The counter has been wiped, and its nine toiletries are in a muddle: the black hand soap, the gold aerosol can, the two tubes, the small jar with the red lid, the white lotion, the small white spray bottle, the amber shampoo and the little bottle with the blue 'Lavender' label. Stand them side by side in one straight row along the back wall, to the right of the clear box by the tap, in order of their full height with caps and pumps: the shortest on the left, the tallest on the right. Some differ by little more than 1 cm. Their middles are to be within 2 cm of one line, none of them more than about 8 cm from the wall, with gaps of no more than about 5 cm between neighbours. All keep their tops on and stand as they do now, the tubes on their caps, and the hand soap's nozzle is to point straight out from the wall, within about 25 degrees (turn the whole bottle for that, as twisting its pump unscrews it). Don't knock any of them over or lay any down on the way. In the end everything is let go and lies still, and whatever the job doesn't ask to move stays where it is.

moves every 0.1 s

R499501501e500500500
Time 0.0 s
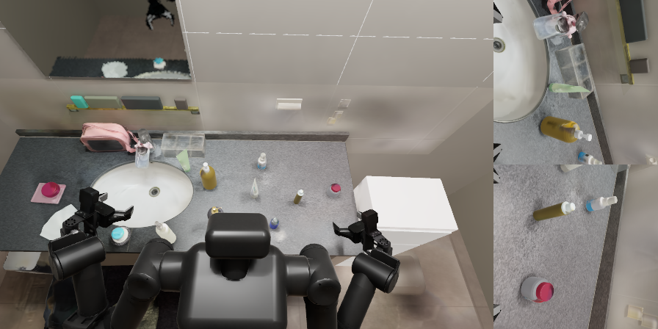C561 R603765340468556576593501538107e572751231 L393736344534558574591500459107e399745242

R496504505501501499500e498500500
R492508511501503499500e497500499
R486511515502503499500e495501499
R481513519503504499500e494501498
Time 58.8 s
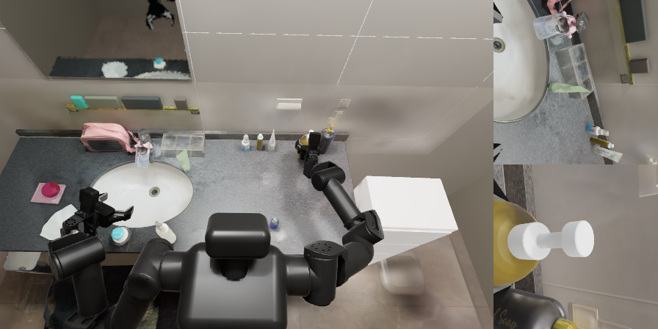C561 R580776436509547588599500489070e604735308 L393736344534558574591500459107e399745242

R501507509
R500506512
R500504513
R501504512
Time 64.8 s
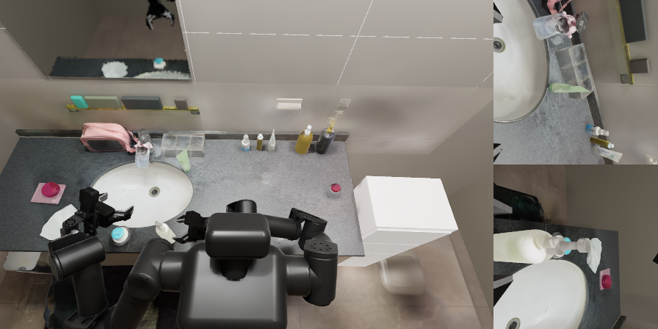C561 R435767324411545506507500600063e566753315 L393736344534558574591500459107e399745242

R491506501
R489509501
R489509501
R489509501
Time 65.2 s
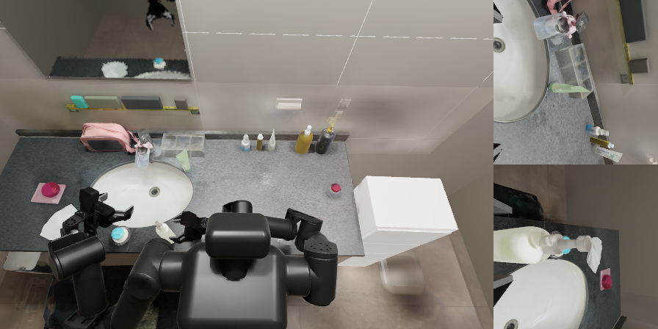C561 R431770325411545506507500600063e562753315 L393736344534558574591500459107e399745242

R489509501
R489510500
R489510500
R489509500e492498504
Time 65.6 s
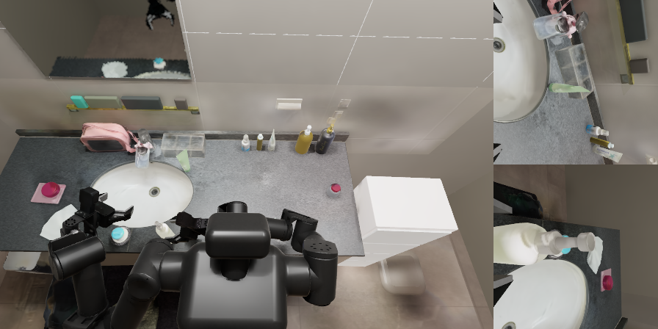C561 R427773325411545506507500600063e559754315 L393736344534558574591500459107e399745242

R489509500e492497505
R489509501
R489509500
R489509500
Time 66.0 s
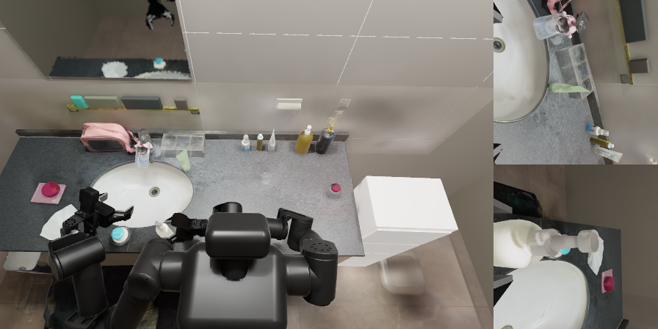C561 R422776325411545506507500600063e555753316 L393736344534558574591500459107e399745242

R489509500
R490508500
R492507500
R495506499500500500493
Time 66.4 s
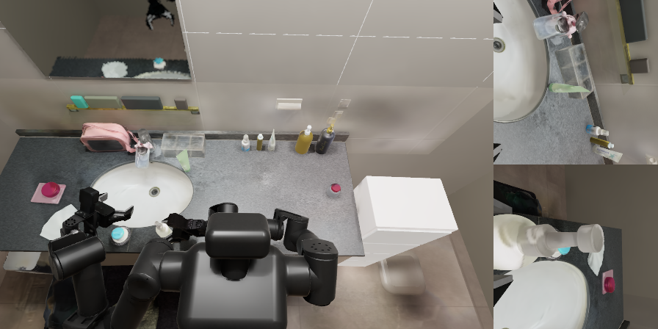C561 R418778326411545506507500600062e551753316 L393736344534558574591500459107e399745242

R496505499500500500493
R498503499500500500473e499497504
R499502499500500500476e500496505
R500502501500500500485
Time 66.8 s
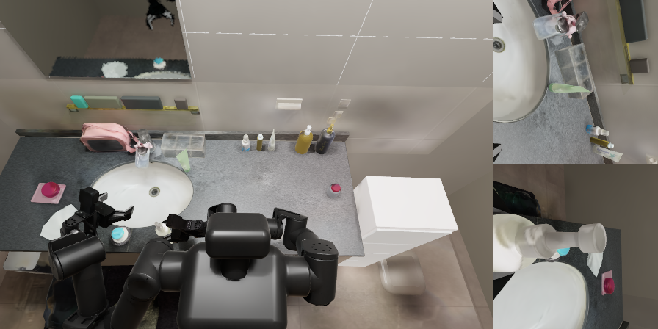C561 R417779325411545506507500600048e551752317 L393736344534558574591500459107e399745242

R501502501500500499486
R503497501500500499486
R505492501500500499486
R511482500
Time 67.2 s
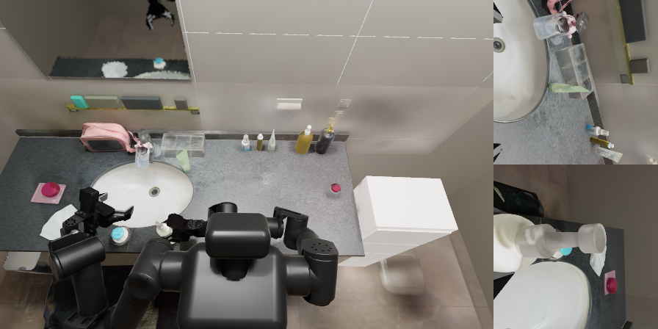C561 R419778325412547506507501600048e552752318 L393736344534558574591500459107e399745242

R515473500
R523465500
R529459500
R532455500e526489511
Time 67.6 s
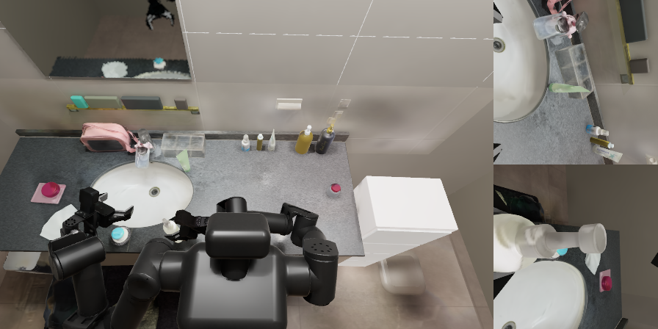C561 R430765324412547505507501600048e560750320 L393736344534558574591500459107e399745242

R532453500e524487511
R533453501
R533453501
R529459502
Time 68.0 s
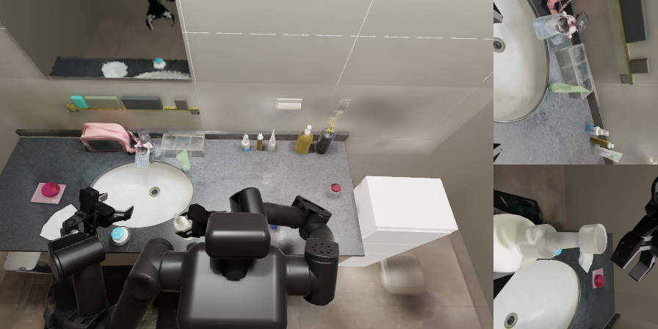C561 R444748323412547505506501600048e568746323 L393736344534558574591500459107e399745242

R525464502
R517474502
R510482502e509491506
R505491501e507493505
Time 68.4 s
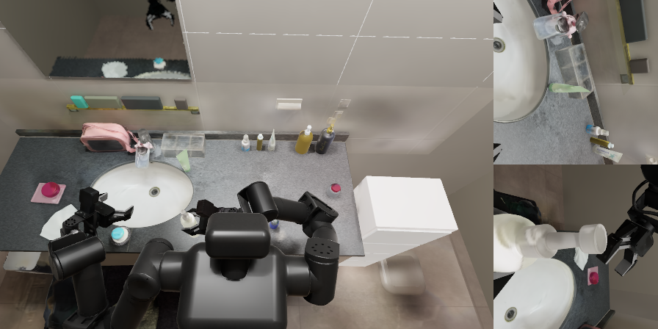C561 R450739323412546506507501600048e571743325 L393736344534558574591500459107e399745242

R501496501
R500498500
R499497500
R499497500
R499498500
hold
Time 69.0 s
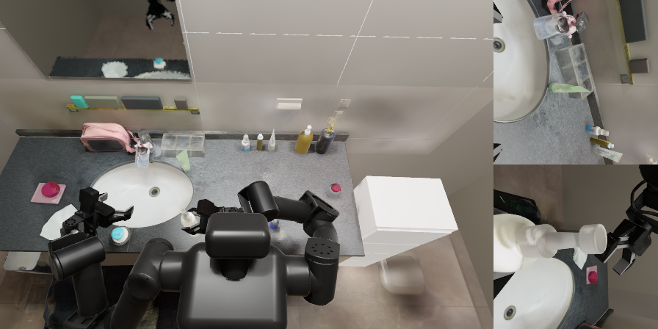C561 R450739323411546506507500600048e571742325 L393736344534558574591500459107e399745242

hold
hold
R501499507500502501490e502501498
R503498528499507502490e506502496
R509497557498514503490e510504493
